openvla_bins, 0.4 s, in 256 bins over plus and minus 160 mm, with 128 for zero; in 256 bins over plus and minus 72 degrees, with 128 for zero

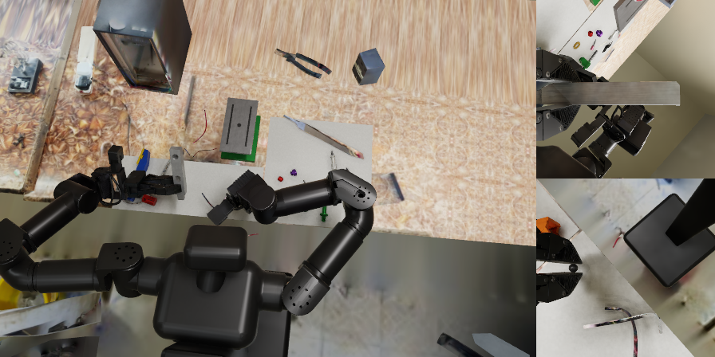R -74 97 1427, 0 28 96, -67 -71 21, 11. L -280 22 1305, 100 4 -8, -9 52 -85, 26. Camera 1445, 0 -28 -96

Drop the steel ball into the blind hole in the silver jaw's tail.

127 123 112 128 127 127 0 128 132 128 123 125 129 0
